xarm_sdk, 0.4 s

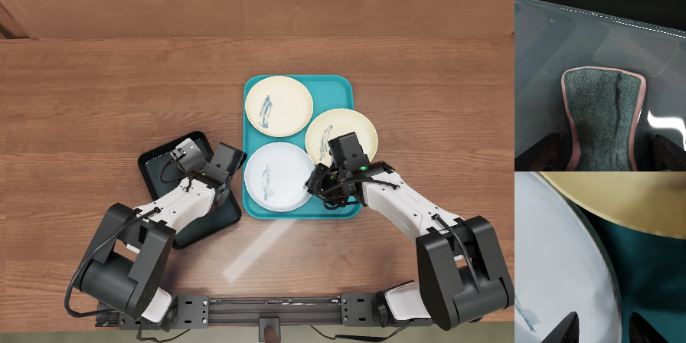R 285 -100 34, 16 38 -91, -38 -83 -42, 31. L 332 191 29, 48 37 -80, 61 -79 0, 56. Camera 51 32 900, 31 0 -95, -1 -100 -1
right.set_servo_cartesian([285.0, -99.5, 33.9, -155.4, 0.8, -24.4])
right.set_gripper_position(284)
left.set_servo_cartesian([331.6, 190.7, 29.3, -179.8, -37.0, 37.5])
left.set_gripper_position(510)

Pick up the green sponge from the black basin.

right.set_servo_cartesian([279.4, -103.4, 28.0, -157.0, 0.6, -25.0])
right.set_gripper_position(277)
left.set_servo_cartesian([331.0, 190.8, 20.8, -178.5, -36.3, 35.8])
left.set_gripper_position(507)
